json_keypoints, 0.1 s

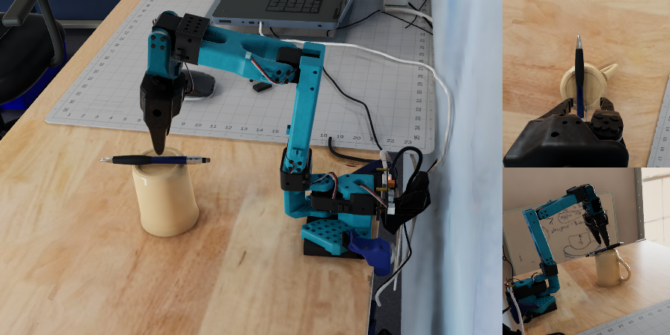R 200 -8 132, 19 0 -98, 8 -100 1, 32. Camera -39 597 596, 16 -76 -63, -99 -15 -7
{"arm": {"points": [177.2, -8.9, 249.5, 197.7, 17.5, 131.4, 201.8, -34.0, 131.9]}}

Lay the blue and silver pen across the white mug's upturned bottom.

{"arm": {"points": [161.9, -5.7, 269.3, 191.6, 22.7, 153.2, 196.2, -32.6, 154.1]}}
